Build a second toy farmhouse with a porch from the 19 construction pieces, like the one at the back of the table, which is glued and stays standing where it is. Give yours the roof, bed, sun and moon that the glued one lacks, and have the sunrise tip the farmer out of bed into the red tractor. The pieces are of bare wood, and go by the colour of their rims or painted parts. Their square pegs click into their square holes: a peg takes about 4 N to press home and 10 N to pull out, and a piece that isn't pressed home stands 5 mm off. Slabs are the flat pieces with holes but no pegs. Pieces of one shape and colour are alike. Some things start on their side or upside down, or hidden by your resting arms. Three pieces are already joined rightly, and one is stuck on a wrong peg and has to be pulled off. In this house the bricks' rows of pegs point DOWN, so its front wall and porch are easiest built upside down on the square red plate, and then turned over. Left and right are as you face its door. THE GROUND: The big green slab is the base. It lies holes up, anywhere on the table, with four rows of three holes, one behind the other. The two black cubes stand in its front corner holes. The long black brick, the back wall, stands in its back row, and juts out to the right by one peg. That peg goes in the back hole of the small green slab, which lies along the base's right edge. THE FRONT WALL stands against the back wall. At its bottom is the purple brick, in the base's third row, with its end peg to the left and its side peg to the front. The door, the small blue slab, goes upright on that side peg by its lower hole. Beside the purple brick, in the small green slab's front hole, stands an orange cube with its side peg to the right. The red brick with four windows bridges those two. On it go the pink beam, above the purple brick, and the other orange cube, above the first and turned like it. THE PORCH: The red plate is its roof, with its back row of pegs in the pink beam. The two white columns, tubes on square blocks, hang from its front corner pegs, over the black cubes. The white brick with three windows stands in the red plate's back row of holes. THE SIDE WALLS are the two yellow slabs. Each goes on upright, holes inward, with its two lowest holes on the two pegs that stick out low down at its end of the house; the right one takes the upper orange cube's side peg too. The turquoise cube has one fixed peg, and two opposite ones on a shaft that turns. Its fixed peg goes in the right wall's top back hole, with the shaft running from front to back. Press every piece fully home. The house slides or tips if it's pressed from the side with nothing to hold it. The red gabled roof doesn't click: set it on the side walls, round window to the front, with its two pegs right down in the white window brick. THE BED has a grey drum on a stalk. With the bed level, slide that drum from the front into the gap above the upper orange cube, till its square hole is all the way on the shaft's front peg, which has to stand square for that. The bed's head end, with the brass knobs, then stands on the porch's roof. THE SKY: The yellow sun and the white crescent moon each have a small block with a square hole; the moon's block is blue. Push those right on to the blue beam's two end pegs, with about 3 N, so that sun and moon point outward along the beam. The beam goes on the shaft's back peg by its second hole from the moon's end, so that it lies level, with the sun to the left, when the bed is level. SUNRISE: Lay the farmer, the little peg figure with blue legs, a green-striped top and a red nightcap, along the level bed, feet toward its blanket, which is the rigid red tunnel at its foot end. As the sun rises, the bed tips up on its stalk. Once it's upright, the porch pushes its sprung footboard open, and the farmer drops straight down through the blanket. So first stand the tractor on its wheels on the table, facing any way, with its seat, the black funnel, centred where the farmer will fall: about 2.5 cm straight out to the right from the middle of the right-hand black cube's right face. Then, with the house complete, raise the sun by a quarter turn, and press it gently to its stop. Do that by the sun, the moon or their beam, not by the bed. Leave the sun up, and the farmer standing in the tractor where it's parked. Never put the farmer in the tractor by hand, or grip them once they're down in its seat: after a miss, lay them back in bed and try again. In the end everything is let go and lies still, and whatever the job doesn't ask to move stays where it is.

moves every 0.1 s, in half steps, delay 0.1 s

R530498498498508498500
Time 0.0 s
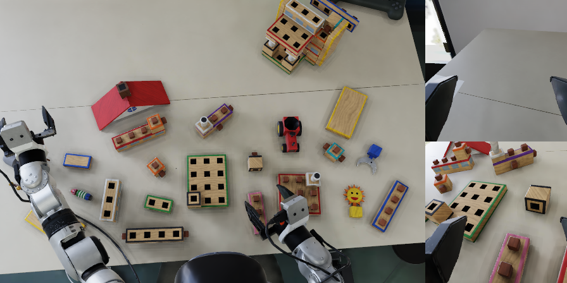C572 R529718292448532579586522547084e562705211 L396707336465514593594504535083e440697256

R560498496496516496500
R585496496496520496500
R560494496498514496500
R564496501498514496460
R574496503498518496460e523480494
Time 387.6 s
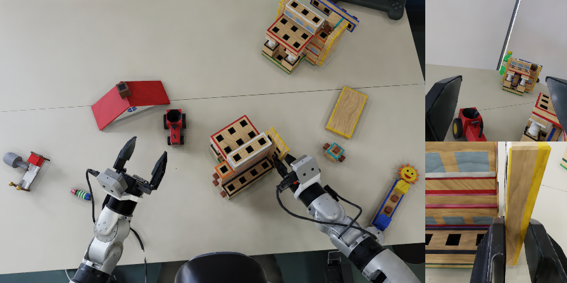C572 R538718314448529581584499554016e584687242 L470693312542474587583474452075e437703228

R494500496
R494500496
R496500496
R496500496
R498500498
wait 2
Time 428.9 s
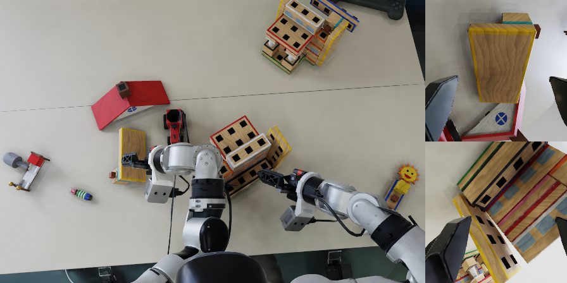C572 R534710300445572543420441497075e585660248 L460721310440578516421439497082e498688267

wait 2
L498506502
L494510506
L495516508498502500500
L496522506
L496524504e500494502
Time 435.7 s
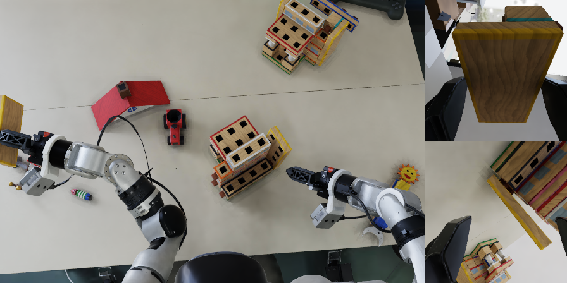C572 R550710301445572543420441497075e585656245 L402680312404508528490401493063e476696271

L478400496504506552490
L488400499504510552490
L498402502502512552490
L504404500502512550490
L514408503502512550490
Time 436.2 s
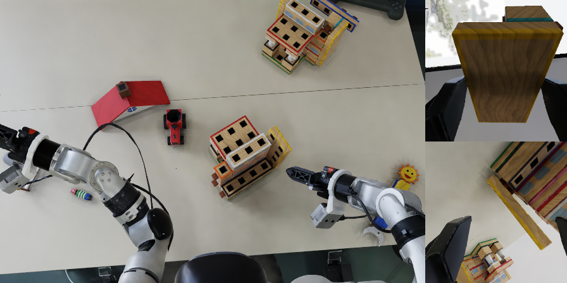C572 R550710301445572543420441497075e585656245 L398666312408479534520402495063e470699270

L522414504502512550490
L528418504500514550490
L532420500500514550490
L542428503498516550490
L546434503498516550490
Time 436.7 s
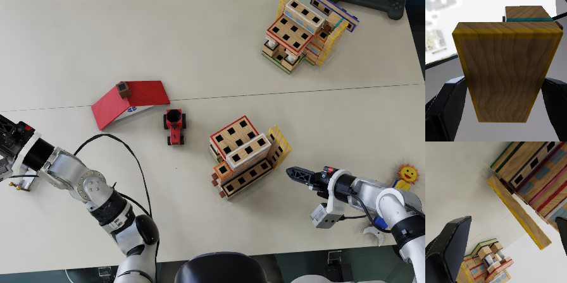C572 R550710301445572543420441497075e585656245 L401653314425452545552414496063e463701267

L552442504498516548490
L556446502498516548490
L562456503497518546490
L564460501497518546490
L568468501495518544490
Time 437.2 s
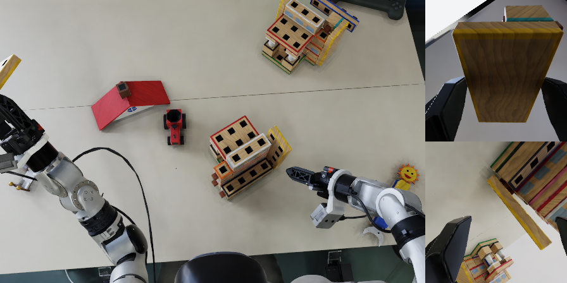C572 R550710301445572543420441497075e585656245 L411646318451435558576435493063e457704262

L570472501495520544490
L572480499495520544490
L574486497495520544490
L577498496493522542490
L577502494491522541490
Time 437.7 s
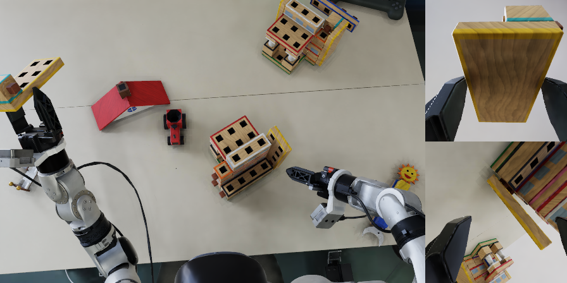C572 R550710301445572543420441497075e585656245 L426646321482432571590460485063e453706256

L577510492491522539490
L577514490491524537490
L575520487489524537490
L571522485489522537490
L547508485496514524490
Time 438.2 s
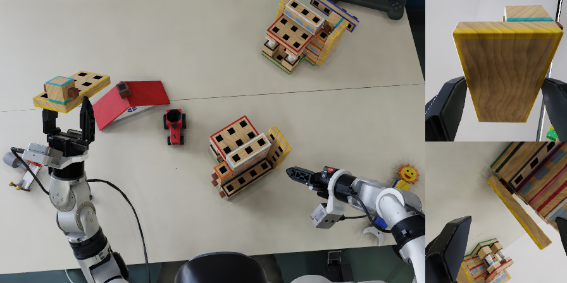C572 R550710301445572543420441497075e585656245 L444655322517444581594484470063e448708248

L543512483496514524490
L547520481494516526490
L539518483494514524490
L542520481494514522490
L544528477492516523490
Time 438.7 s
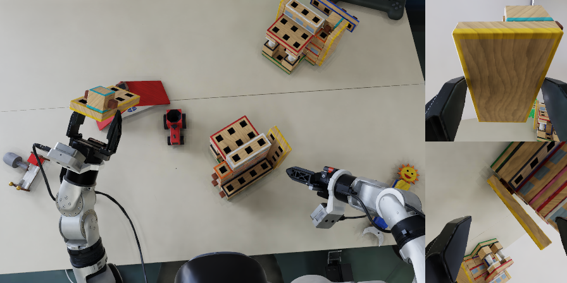C572 R550710301445572543420441497075e585656245 L454663321534455582591494459063e446708244

L538524479494514522490
L538524477494514522490
L540530473492516523490
L534528474494514522490
L534528474494516522490
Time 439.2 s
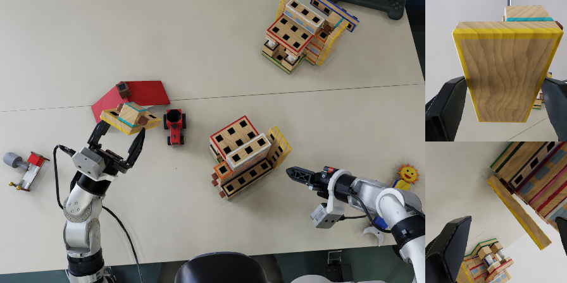C572 R550710301445572543420441497075e585656245 L465675317552473581584502446063e443708238

L536534471490516521490
L530530472493514520490
L530532470491516519490
L530536468490518521490
L528534468491516519490e495498484
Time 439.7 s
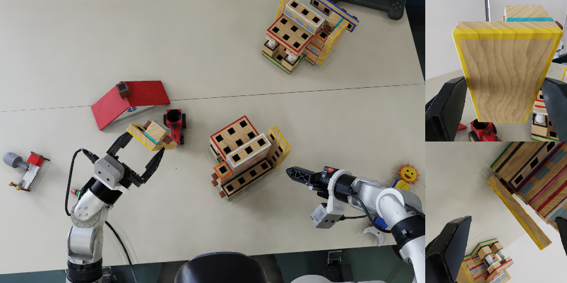C572 R550710301445572543420441497075e585656245 L473685312564489576577504436063e441707234

L527534466491516517490e497498482
L525540462489516517490
L523538464489516517490
L523536462489516517490
L523538458489518517490
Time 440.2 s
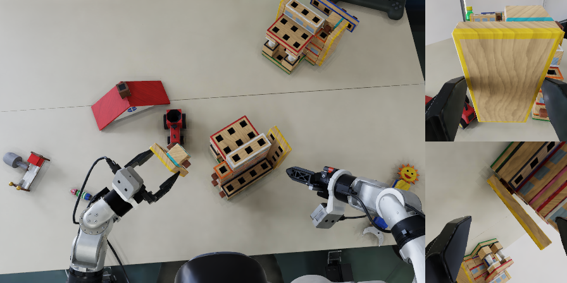C572 R550710301445572543420441497075e585656245 L480698305574507567567503425063e440706230

L519536457489516515490
L529530462491514513490
L539528465491514513490
L540526469493512512490
L541516483497506508490
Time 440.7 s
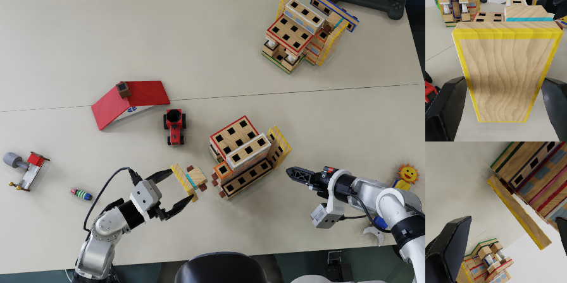C572 R550710301445572543420441497075e585656245 L488709295581523554556498417063e439705227

L538502497
L538494505506500500490
L530490506508500501490
L521488508508498501490
L516484507508498501490
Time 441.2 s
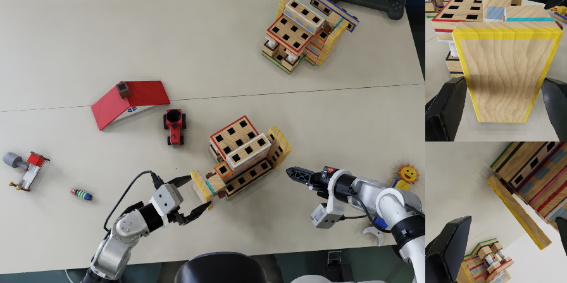C572 R550710301445572543420441497075e585656245 L497713294581527551554496416063e441707229

L514484507508498501490
L512486507508500501490
L510488507508498501490
L510488507506498500490
L505484508508498499490
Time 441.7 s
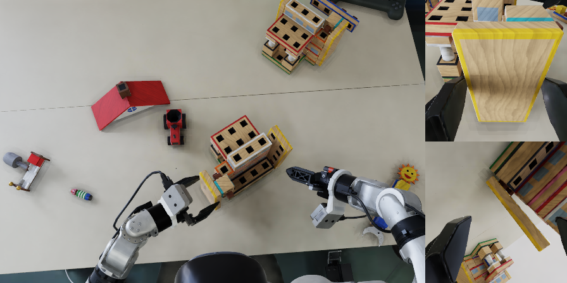C572 R550710301445572543420441497075e585656245 L501714294581528551554497416063e443708230

L501480508508498499490
L495480508508498499490
L493478510508498499490
L495478510510498499490
L493478510510498499490
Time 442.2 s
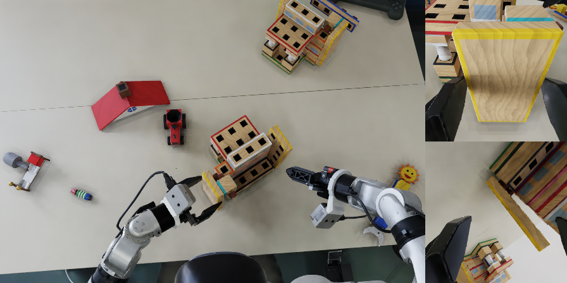C572 R550710301445572543420441497075e585656245 L502714294581528551554497416063e444709231

L493480508508498499490
L496486506
L500492502
hold
hold
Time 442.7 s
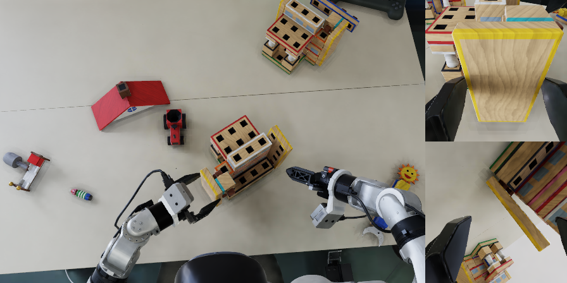C572 R550710301445572543420441497075e585656245 L501712295581526553555499416063e444709231

hold
hold
L500506498502498500490
L502510496504498502490
L504508496
L506508498
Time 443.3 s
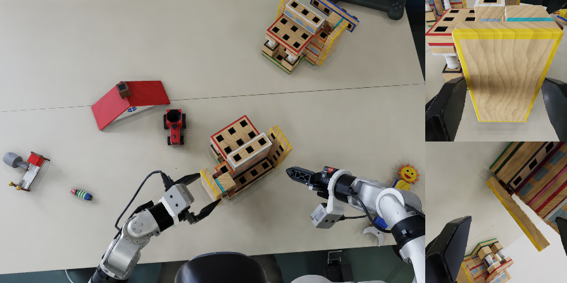C572 R550710301445572543420441497075e585656245 L502712295580525554555502417063e444709230

L506506500
L508506503
L506506502
L502508500
L498510500
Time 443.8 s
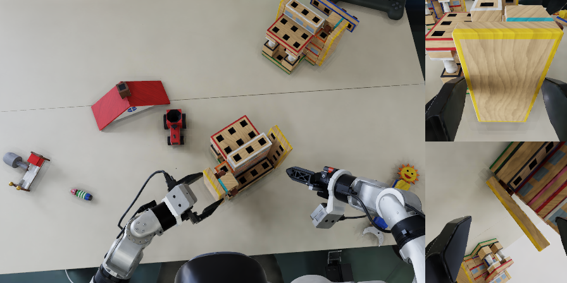C572 R550710301445572543420441497075e585656245 L503711295581524554555502417063e444709231

L500508500
L500508500
L500506498
hold
hold
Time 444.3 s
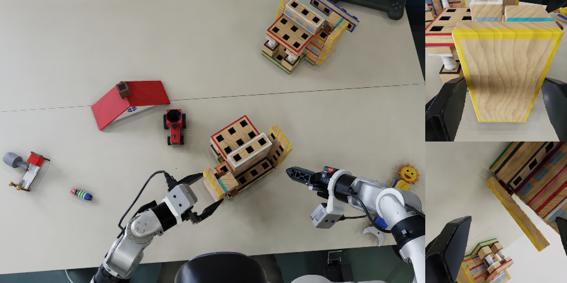C572 R550710301445572543420441497075e585656245 L503713295580525554555502417063e445709231

hold
L500502500
L502502502
L504502504
L506500504
L506498500
L506496496
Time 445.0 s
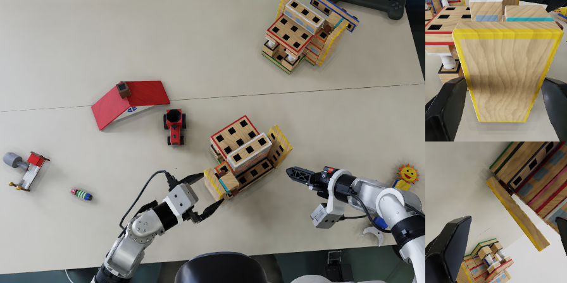C572 R550710301445572543420441497075e585656245 L503713295580525554555501417063e445709231

L504498500
L502500502
L502496504
L500490506
L502490502
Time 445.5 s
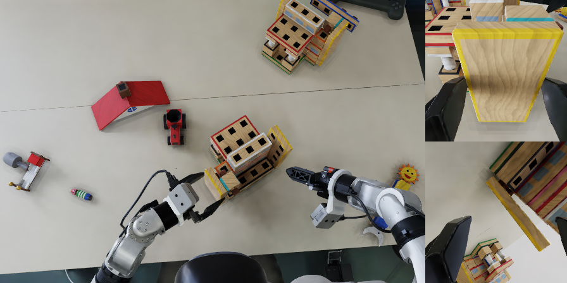C572 R550710301445572543420441497075e585656245 L504713296580526554555502417063e445710231

L504488496
L506492500
L506498502
L506498502
L506498504
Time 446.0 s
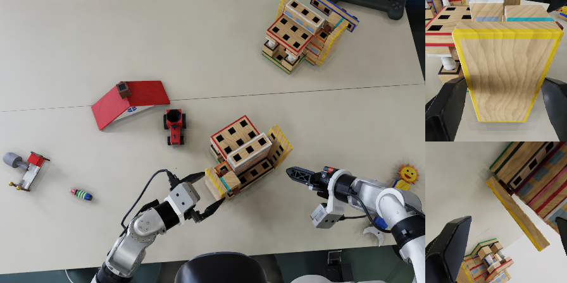C572 R550710301445572543420441497075e585656245 L504713296580526554556501417063e445710232

L504498502
L504498502
L502496502
hold
hold
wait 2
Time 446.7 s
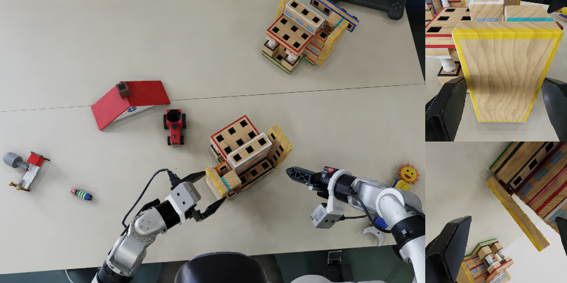C572 R550710301445572543420441497075e585656245 L504713296580526554556501417063e445710232

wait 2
L500500500
hold
L500500500500500500514
L500500498500500500514
L500502498500500500510
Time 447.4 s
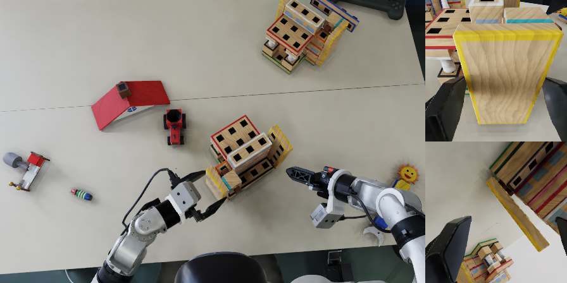C572 R550710301445572543420441497075e585656245 L505712296580525554555502417074e446710233

L498504498
L498506498
L498506498
L498506498
L498506498
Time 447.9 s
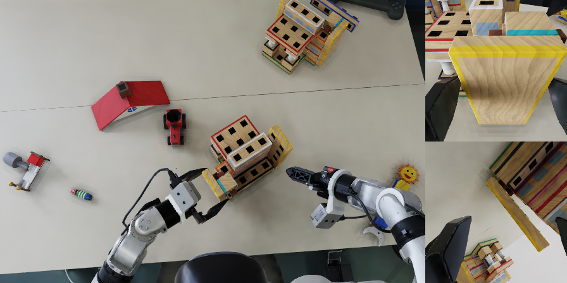C572 R550710301445572543420441497076e585656245 L505712296581524554555502417075e446710232

L498504498
hold
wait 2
L489496491
L477492484
L473486482
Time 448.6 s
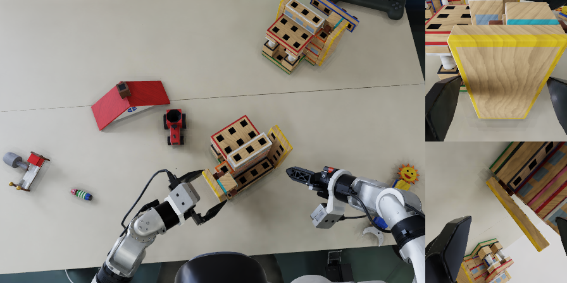C572 R550710301445572543420441497076e585656245 L502714295579528554556502417075e445709231

L485482491
L489482491
L489484491
L487484489
L489486491
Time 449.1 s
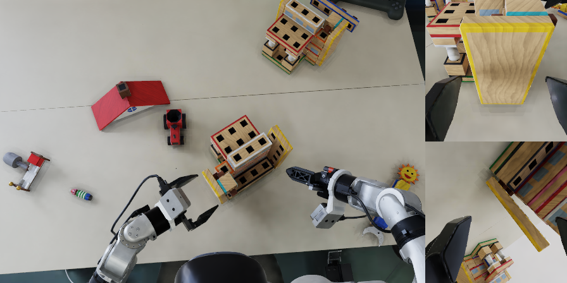C572 R550710301445572543420441497076e585656245 L499712292580527554556502417075e442707227

L489486491
L487486491
L490486493
L496488498
L500490500
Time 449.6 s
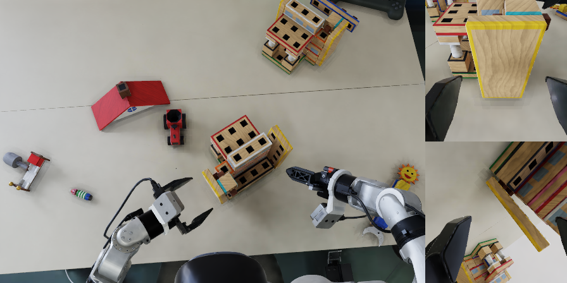C572 R550710301445572543420441497076e585656245 L496711291580527554556502417075e441706225

L500494500
L500494500
L500494500
L500496500
hold
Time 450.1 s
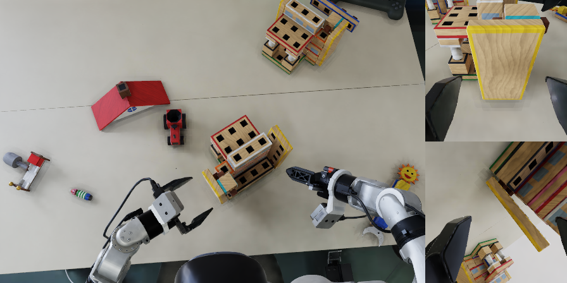C572 R550710301445572543420441497076e585656245 L496711291580526554556502417075e441706224

hold
hold
R519482515504514502500 L489524491502500494460
R538466531510530505500 L475550484505500488460
R534470529508528505500 L475548490505500492460
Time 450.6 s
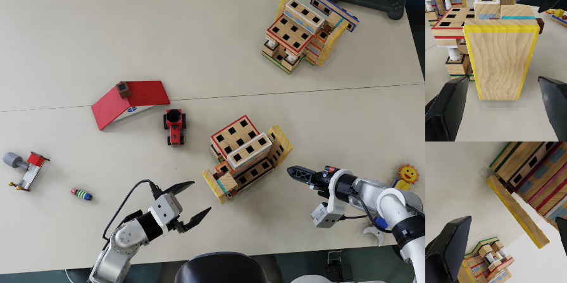C572 R551709302447571546420440499076e585655245 L495712290581523554555500417052e442707223

R538470531508530507460 L498552504509502493460
R544468535506534506460 L519562513507502490470
R542472529506530504460 L519558509503500492488
R544474529504532506460 L512536501
R554472534503538508470 L506514496
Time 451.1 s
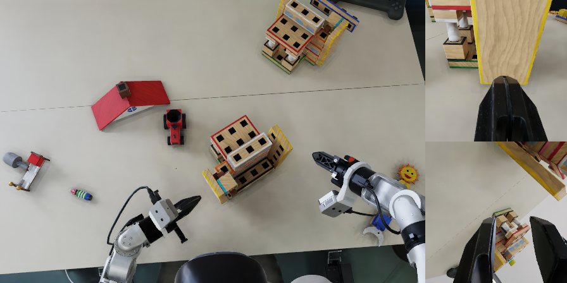C572 R560702309456567561424437515012e583652242 L495723291582514556556500417000e447710220

R567470539503546510489 L504508498
R569472539503548510500 L504506498
R570478535499548512500 L504506498
R568482533497546514500 L504504498
R566490529495546516500
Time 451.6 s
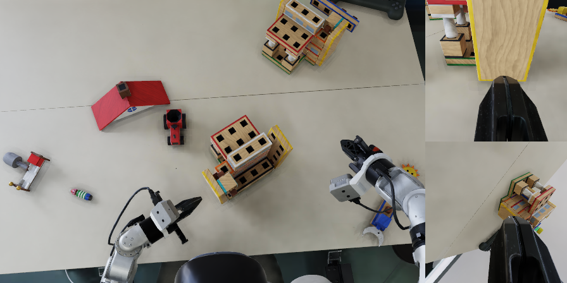C572 R572698315472565571437432537000e583651242 L495724290582515555556500417000e447710220

R562494527493544518500
R561500523491544519500
R557504520491544519500
R551510518489542519500
R547514516486540521500
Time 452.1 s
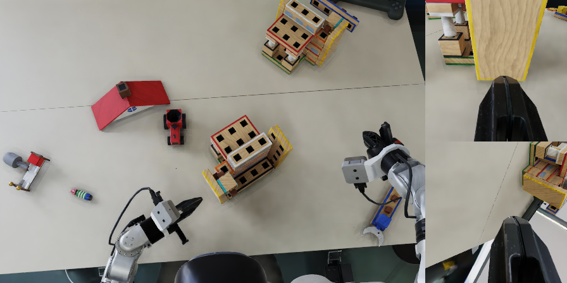C572 R584700320488568572464429561000e585656245 L496724290582515555556500417000e448710220

R541520511484538523500
R539518511484538525500
R529522508484536525500
R526524506484536527500
R518526503482534527500
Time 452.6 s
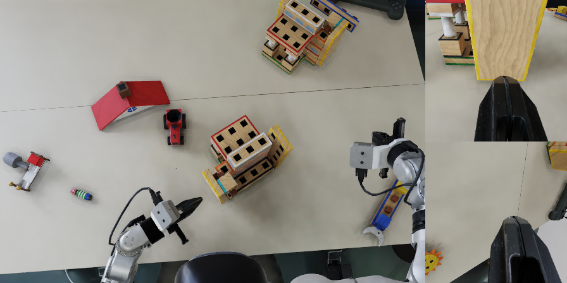C572 R590706322492576565492435576000e585661249 L496724290582515555556500417000e448710220

R514526505482532529500
R504530502480530529500
R502530502480530529500
R492530501480526531500
R486530501480526533500
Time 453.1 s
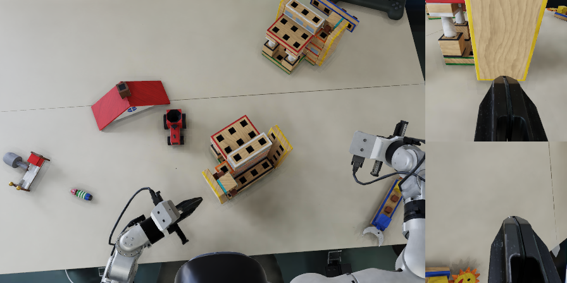C572 R591715322488584553523450584000e585667254 L496724290582515555556500417000e448710220

R480530501479524535500
R474528500479524535500
R470524500479522535500
R466520501479520535500
R460518503479518537500
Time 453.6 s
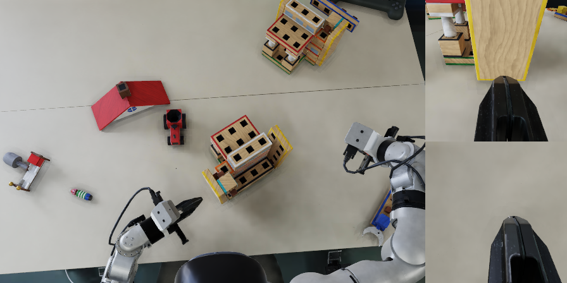C572 R584724321472588539549478585000e582673260 L496724290582515555556500417000e448710220

R454518503479518539500
R450514502481516539500
R450508504481516539500
R445504506481514539500
R443502506481514539500
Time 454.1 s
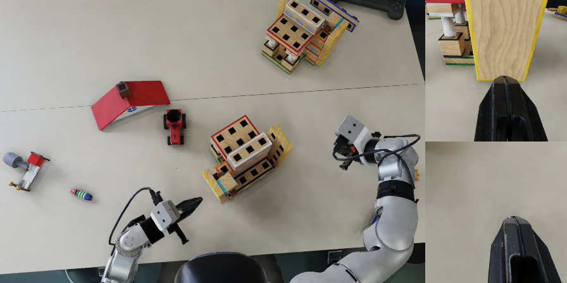C572 R573729321452583530561507579000e577678266 L496724290582515555556500417000e448710220

R437500505483512541500
R435496505483512541500
R437488507485510541500
R435484509485508543500
R437482509487508541500
